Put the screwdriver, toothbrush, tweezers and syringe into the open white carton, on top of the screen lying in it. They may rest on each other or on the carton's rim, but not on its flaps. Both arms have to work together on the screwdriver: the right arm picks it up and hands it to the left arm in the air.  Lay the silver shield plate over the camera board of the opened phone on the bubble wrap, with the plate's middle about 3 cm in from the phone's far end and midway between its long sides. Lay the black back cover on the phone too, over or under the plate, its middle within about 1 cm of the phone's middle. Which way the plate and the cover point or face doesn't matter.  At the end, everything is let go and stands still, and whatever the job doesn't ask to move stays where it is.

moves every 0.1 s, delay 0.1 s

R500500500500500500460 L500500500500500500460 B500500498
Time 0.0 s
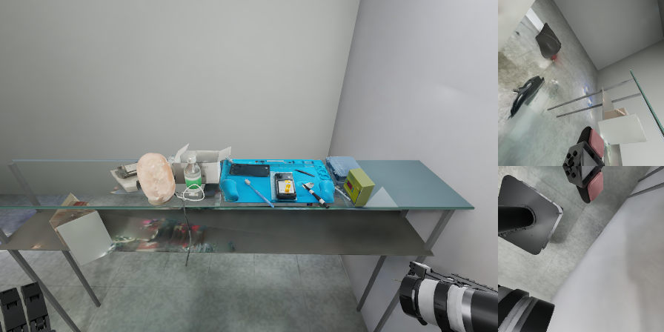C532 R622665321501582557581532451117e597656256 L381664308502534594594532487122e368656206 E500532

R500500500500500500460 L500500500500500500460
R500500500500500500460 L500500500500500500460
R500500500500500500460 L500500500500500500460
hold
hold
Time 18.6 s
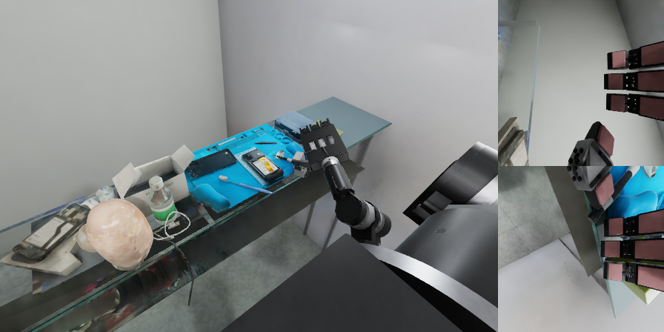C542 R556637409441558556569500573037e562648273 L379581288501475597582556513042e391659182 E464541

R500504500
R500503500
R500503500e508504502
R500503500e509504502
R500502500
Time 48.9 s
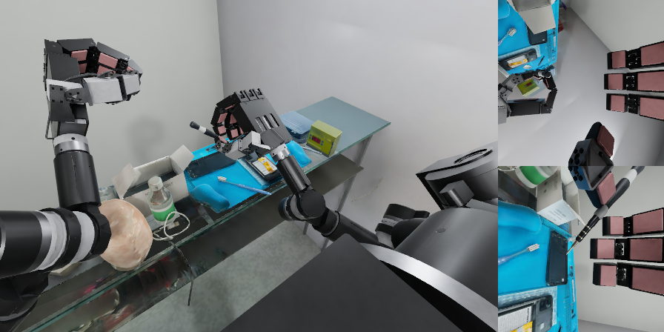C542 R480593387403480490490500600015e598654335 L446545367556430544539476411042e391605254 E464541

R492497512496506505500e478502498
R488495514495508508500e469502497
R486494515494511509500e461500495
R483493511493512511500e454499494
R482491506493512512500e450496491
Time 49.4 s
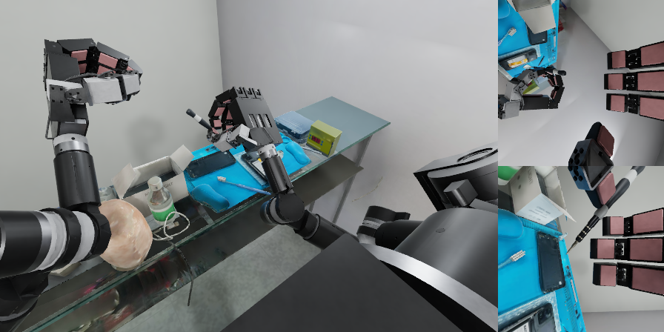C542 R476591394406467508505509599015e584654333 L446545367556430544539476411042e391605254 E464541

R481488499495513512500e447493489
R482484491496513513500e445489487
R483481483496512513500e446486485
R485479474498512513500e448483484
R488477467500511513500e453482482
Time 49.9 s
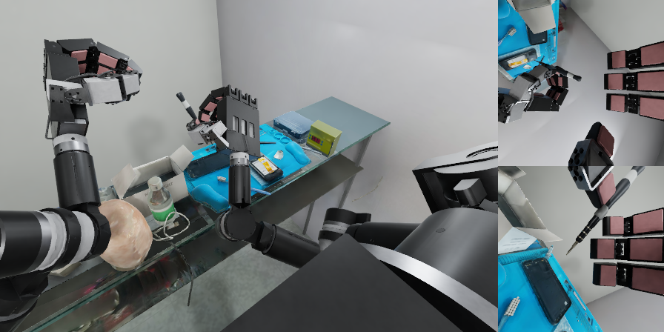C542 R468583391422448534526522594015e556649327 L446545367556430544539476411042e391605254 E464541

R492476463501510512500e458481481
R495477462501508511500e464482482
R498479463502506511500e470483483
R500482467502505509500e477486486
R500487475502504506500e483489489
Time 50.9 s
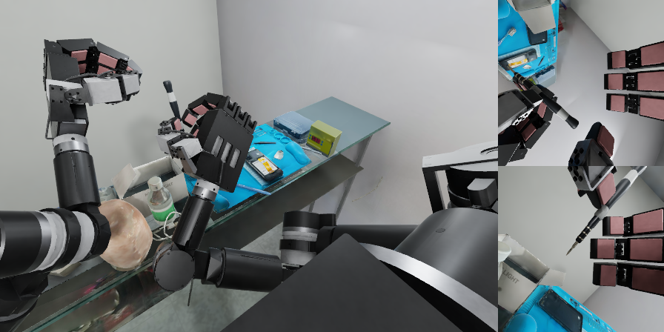C541 R465569366447428545538527589015e532637315 L446545367556430544539476411042e392606254 E464541

hold
L507508499500503495500e508511497
L518523498502510487500e522531489
L519527497502511486500e524534487
L508517499500504494500e512516493
L502504500
hold
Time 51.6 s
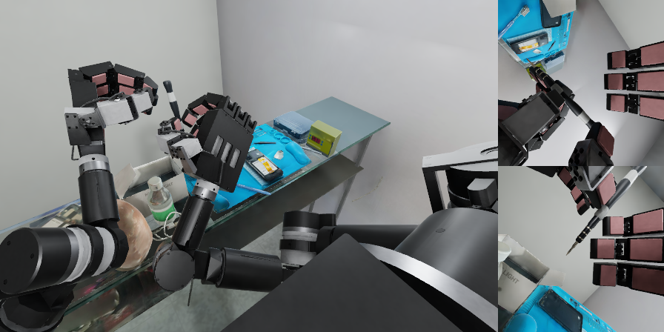C541 R465569366447428545538527589015e532637315 L451553366550421536525473407042e398615250 E464541

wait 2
L504500501
L507500502
L508500502
L507501502
L506501502e500493504
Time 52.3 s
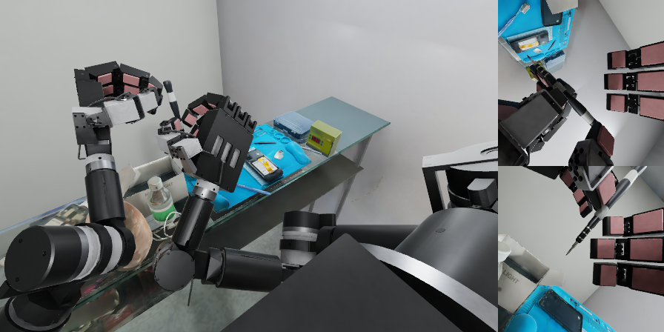C541 R465569366447428545538527589015e532637315 L454553367550421536525473407042e400614251 E464541

L505500502500500499500e499492504
L505500501
L505500501
L504500501
L504500501
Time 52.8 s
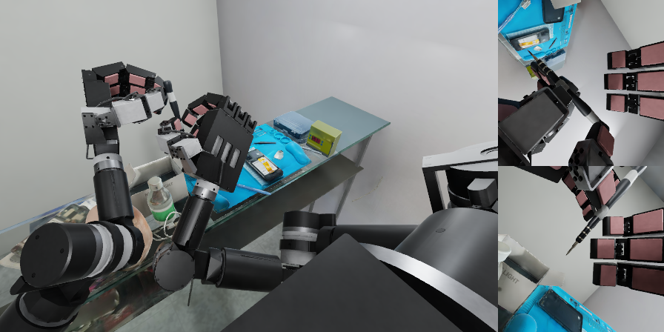C541 R465569366447428545538527589015e532637315 L457554368549420536524473407042e401612252 E464541

L503500501
L503500501
L503500501
L503500501
L502500500
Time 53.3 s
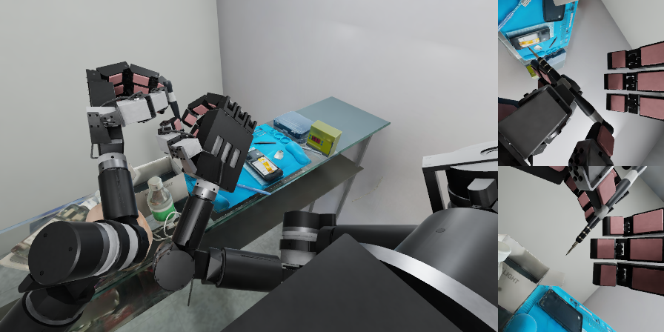C541 R465569366447428545538527589015e532637315 L458554368549420536524473407042e403612253 E464541

L502501500
L502501501
L503500501
L503500501
L502500501
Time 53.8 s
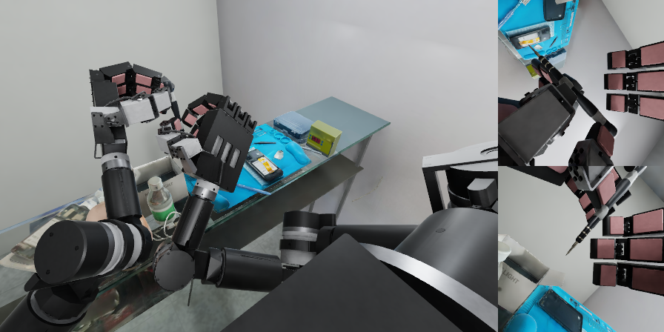C541 R465569366447428545538527589015e532637315 L460554369549420536524473407042e404612253 E464541

L502500500
L502500500
L502500501500500499500
hold
Le497496502
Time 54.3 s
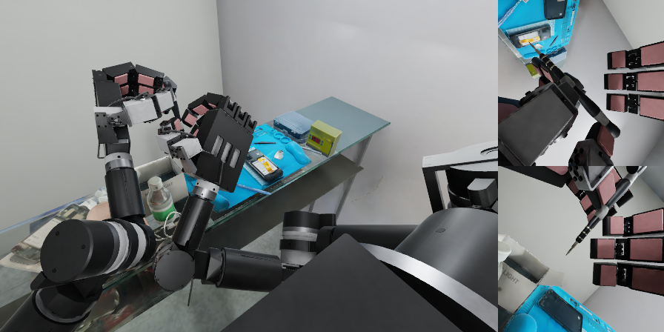C541 R465569366447428545538527589015e532637315 L461554369548420536524473407042e405611253 E464541

Le496496502
hold
hold
hold
hold
L501500500
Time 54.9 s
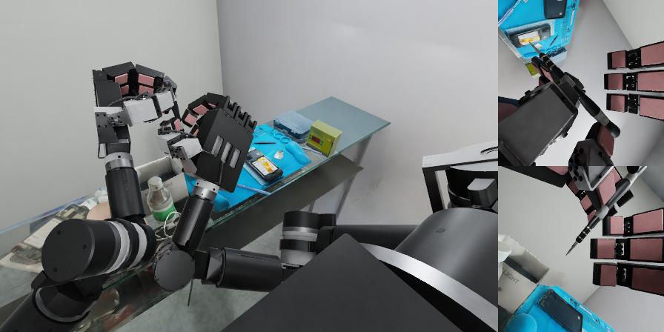C541 R465569366447428545538527589015e532637315 L461554369548420536524473407042e405611254 E464541

L502500500
hold
hold
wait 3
L500500500500500500473
L500500500500500500473
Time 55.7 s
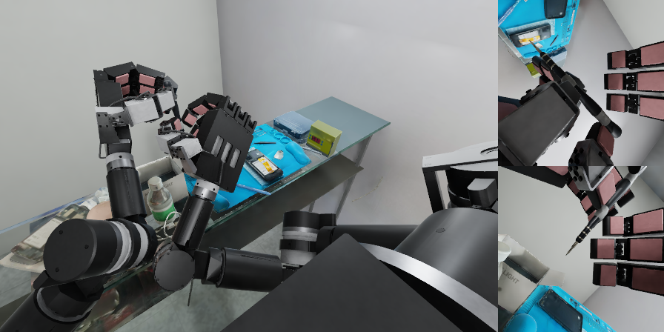C542 R465569366447428545538527589015e532637315 L461554369548420536524473407029e405610254 E464541

hold
hold
hold
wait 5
R500500500500500500540
R500500500500500500540
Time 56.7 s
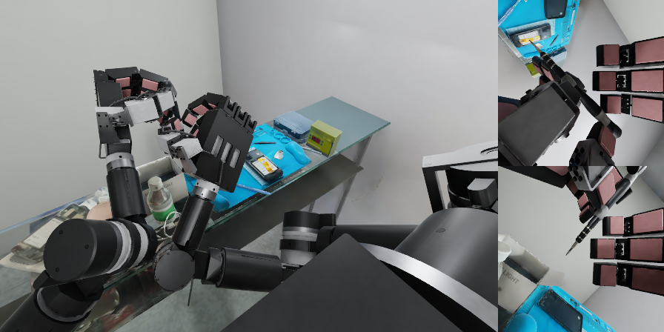C542 R465569366447428545538527589028e532637315 L461554369548420536524473407015e405610254 E464541

R500500500500500500529
R500500500500500500516
R500500500500500500505
hold
hold
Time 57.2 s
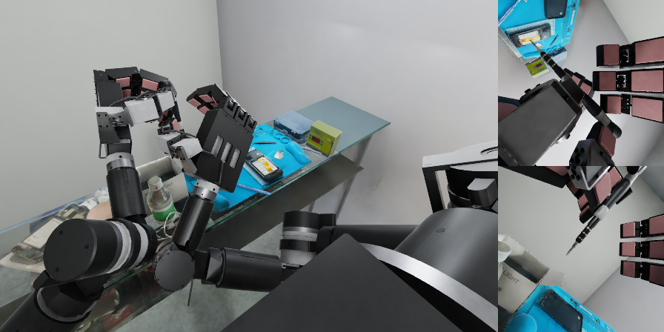C542 R465569366447428545538527589071e533638315 L461554369548420536524473407015e405610254 E464541

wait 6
R506499498e505504501
R521497494e513510501
R532496491e519515501
R527498492e516513501
R512500497e508506500
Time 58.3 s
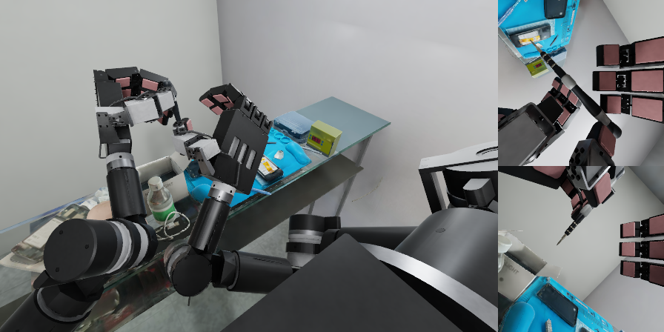C542 R474568364447428545538527588071e537641315 L461554369548420536524473407015e405610254 E464541

R502500500
hold
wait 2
R502502502500499499500e506504498
R510509509499498497500e519514489
R523517518498498495500e534524479
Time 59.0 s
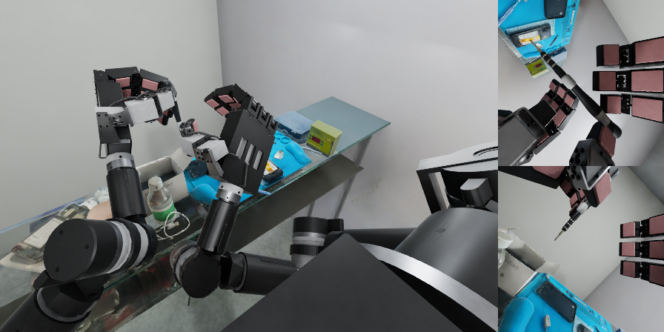C542 R477568364445429544537527589071e541644314 L461554369548420536524473407015e405610254 E464541

R533522522498499493500e545527471
R538523521499500491500e548524469
R536520517499500492500e543518472
R525513510499501494500e528510481
R510506503e511503492
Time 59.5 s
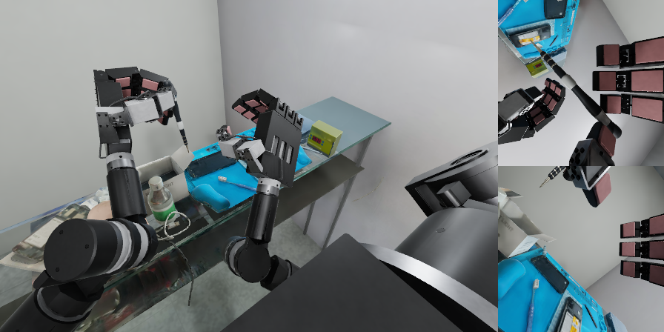C542 R493577373436438544538523589071e560655301 L461554369548420536524473407015e405610254 E464541

R502501500
hold
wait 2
R499500501e501501502
R499500503501499499500e503501503
R498499506503498498500e507502504
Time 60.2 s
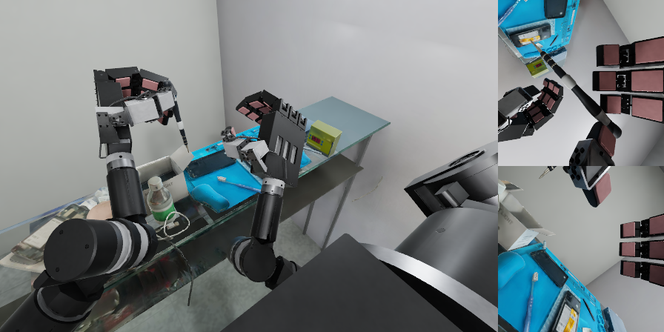C542 R494578374435439544539523589071e563656300 L461554369548420536524473407015e405610254 E464541

R497499509503497496500e509503506
R496499512504497495500e510503508
R496499514505496494500e513503509
R496500516505495492500e516504511
R496501517505495491500e518504512
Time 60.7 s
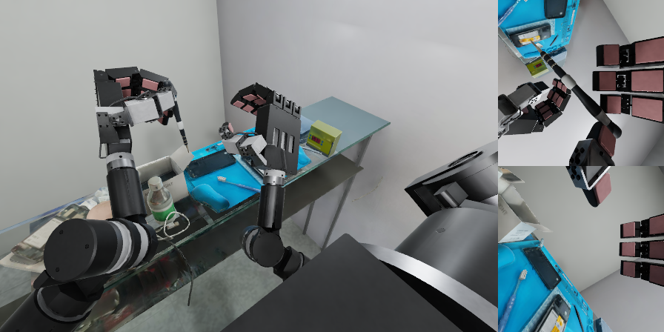C542 R492577379426442535534512593071e569657303 L461554369548420536524473407015e405610254 E464541

R496503518506494490500e519503513
R496505518506493489500e522503514
R497508519505493488500e524502515
R498510518505493487500e525501516
R501513518504493486500e527501516
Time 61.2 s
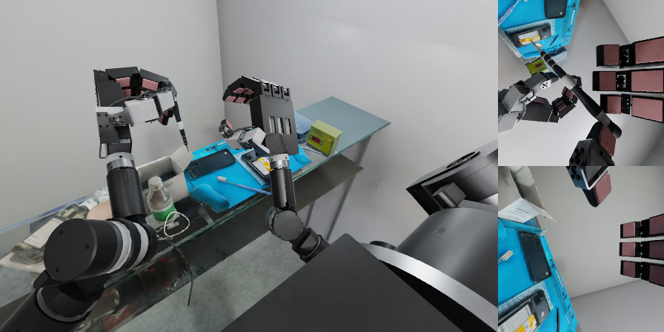C542 R489580388412457518522497598071e580659310 L461554369548420536524473407015e405610254 E464541

R503516518503492485500e529499516
R505519517503492484500e530498517
R509522517502493483500e531497517
R513525516501493482500e531495516
R516526514500494482500e531494516
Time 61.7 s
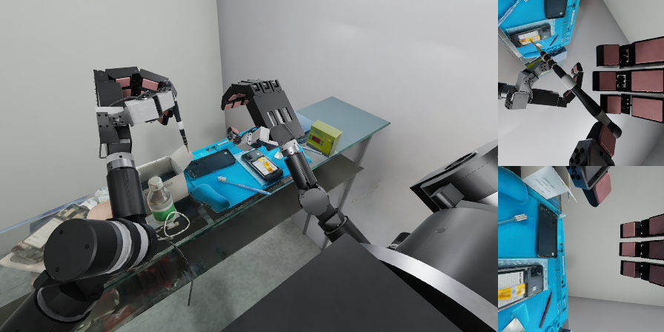C542 R491591396401485502503489599071e596658319 L461554369548420536524473407015e405610254 E464541

R520528515499495481500e531492516
R522528512497494482500e531491515
R529530513498497482500e533489515
R532529511497498482500e532488513
R533528509495498482500e529487514
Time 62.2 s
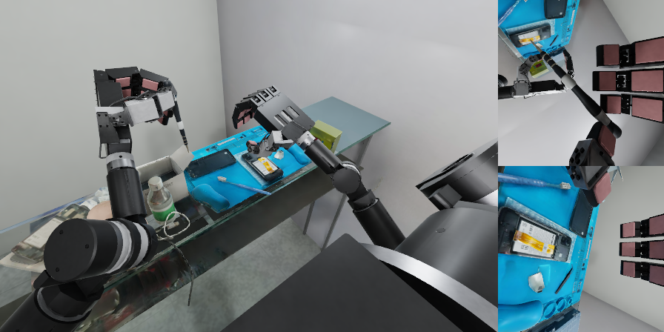C542 R503607403402520491490495599071e612653326 L461554369548420536524473407015e405610254 E464541

R536525509495499483500e527487513
R538523508495500484500e526487511
R538520506495500485500e524487510
R537518505496501486500e522487509
R536515504496502487500e520487508
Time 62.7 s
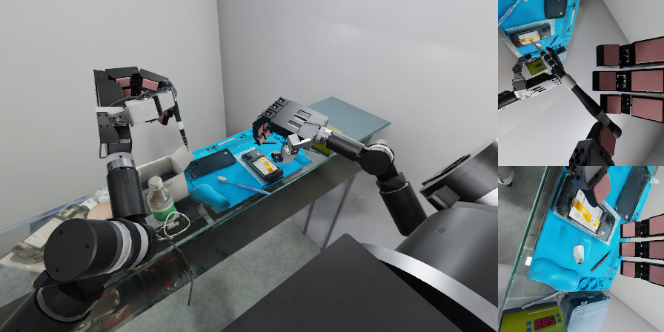C542 R523620406413547486489509599071e626646332 L461554369548420536524473407015e405610254 E464541

R533512502495502489500e517488507
R530510502496502490500e515489506
R526507501497502492500e513490504
R520505500498502494500e510492503
R515504501498501496500e507494502
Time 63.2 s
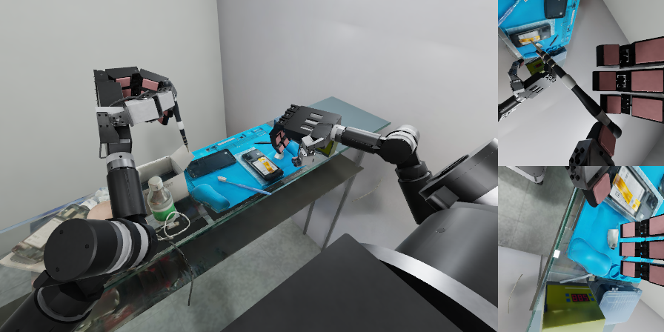C542 R539627406423562485496519598071e634641335 L461554369548420536524473407015e405610254 E464541

R509501501499501498500e504497502
R503500500e501498501
hold
hold
hold
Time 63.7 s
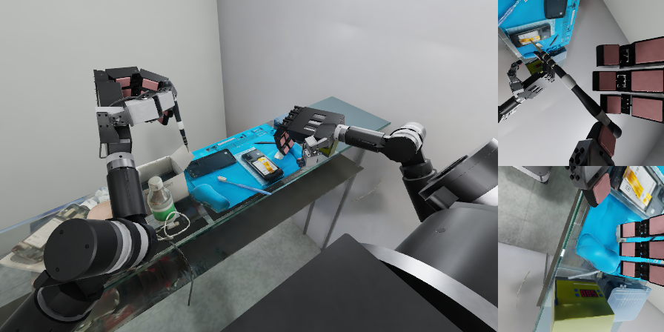C542 R542628406425564485497520598071e636639336 L461554369548420536524473407015e404610254 E464541

hold
L502499501500501501500e499498501
L508496504500504504500e495494503
L515492506500508508500e489489505
L520489506501511512500e485484506
L522487505502514514500e482480507
L522486502502515514500e480476507
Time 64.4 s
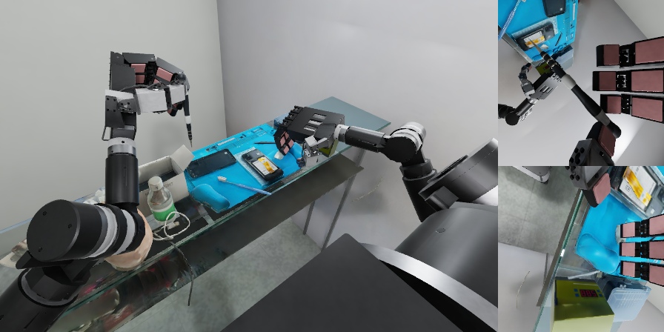C542 R542628406425564485497520598071e636639336 L470551371564428527514477404015e400605256 E464541

L521485497502515514500e481474506
L519485493503515514500e482475505
L515485490503514512500e483476504
L511487489503512510500e486478503
L507490490502509508500e489483502
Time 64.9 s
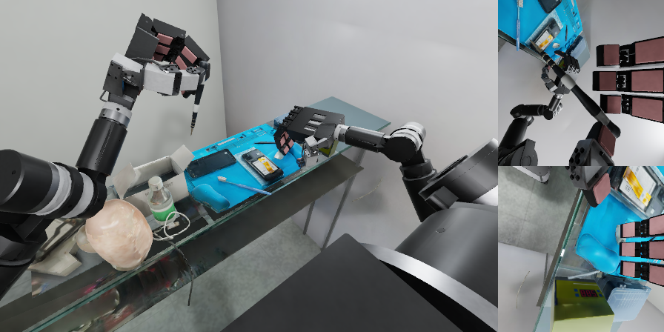C542 R542628406424564485497520598071e636639336 L480543368584446502491482402015e391592259 E464541

L503495494501504505500e494491501
L500496498e498496500
L500499500
hold
hold
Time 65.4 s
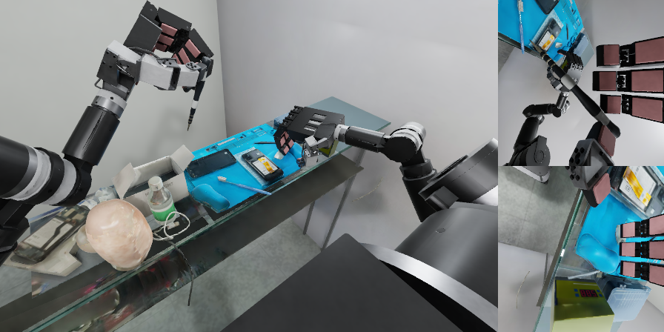C542 R542628406424564485497520598071e636639336 L482541366587451496486483402015e388589259 E464541

hold
L497504502e500503499
L487517509499500504500e498507498
L474534517498499508500e494511496
L462546521497499509500e492515494
L456558520497500511500e491517492
L452563516496501510500e491518491
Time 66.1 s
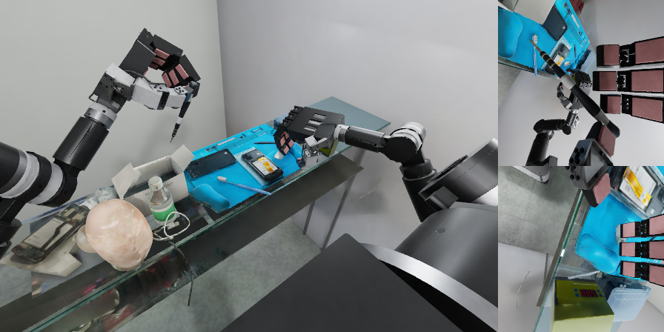C542 R542628406424564485497520598071e636639336 L470558373593464497489479403015e385594257 E464541

L453563509496502509500e491518491
L459559503498502509500e492516491
L468546500499501506500e494513493
L480527499499501503500e496508495
L492510499e499503498
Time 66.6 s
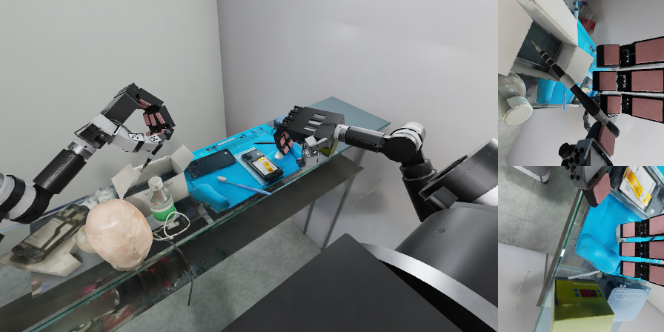C542 R542627406424564485497520598071e636639336 L450587376598478495490474404015e382602253 E464541

L498502500
hold
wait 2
L497505499
L495510498500499501500
L493512498
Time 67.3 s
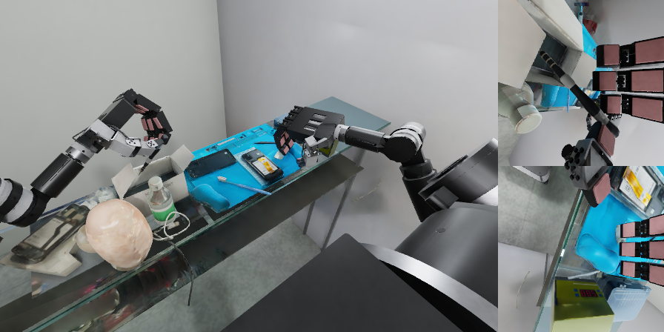C542 R542627406424564485497520598071e636639336 L448590375598479495490473404015e381603252 E464541

L493512498500499502500
L495509498
L494509498
L492510499
L492509500
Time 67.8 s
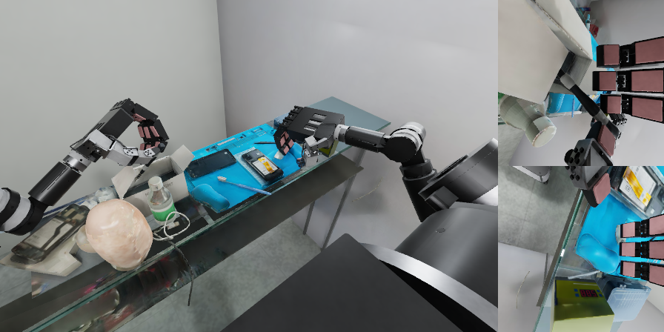C542 R542627406424564485497520598071e636639336 L444595374598481496491473404015e380606250 E464541

L494508500
L494507499
L494506499
L496505500
L497504500
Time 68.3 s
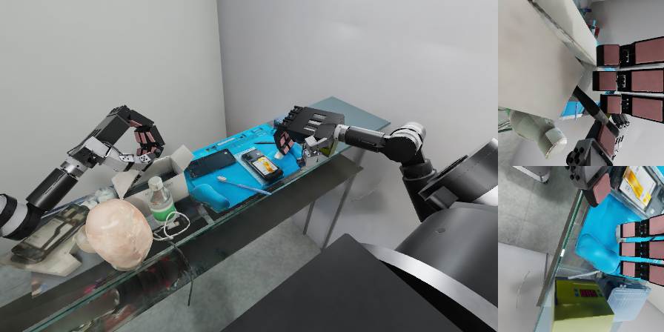C542 R542627406424564485497520598071e636639336 L441599374598481496491473404015e380607250 E464541

L496504499
L496504499
L496504500
L497504500
L498503500
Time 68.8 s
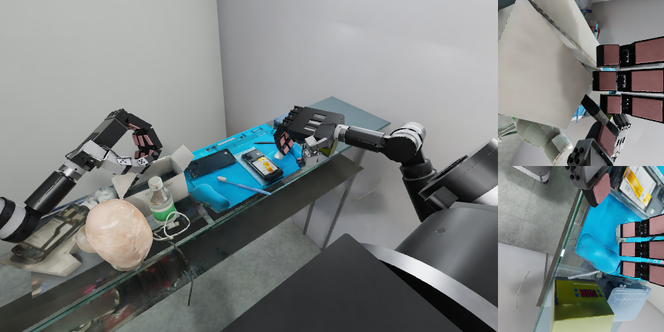C542 R542627406424564485497520598071e636639336 L439601374598481497491473404015e380608249 E464541

L498503500
L498503500
L498502500
L498502500
L498502500
